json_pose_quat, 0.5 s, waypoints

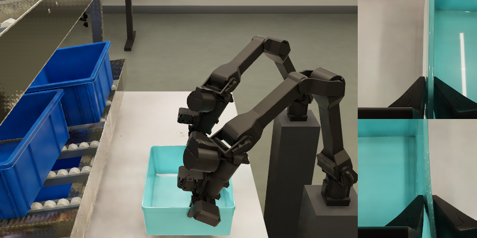R 409 89 117, 48 3 -88, -2 -100 -4, 5. L 405 388 113, 46 -7 -89, 1 -100 8, 4. Camera 428 1299 838, 1 -89 -46, -100 -1 0
{"right": {"position": [0.409, 0.089, 0.117], "rotation": [0.017, -0.969, 0.016, -0.246], "gripper": 0.005}, "left": {"position": [0.405, 0.388, 0.113], "rotation": [0.038, 0.971, 0.015, 0.235], "gripper": 0.004}}

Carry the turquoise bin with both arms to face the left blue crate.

{"right": {"position": [0.410, 0.091, 0.102], "rotation": [0.020, -0.969, 0.017, -0.247], "gripper": 0.000}, "left": {"position": [0.404, 0.386, 0.098], "rotation": [0.040, 0.971, 0.014, 0.235], "gripper": 0.000}}
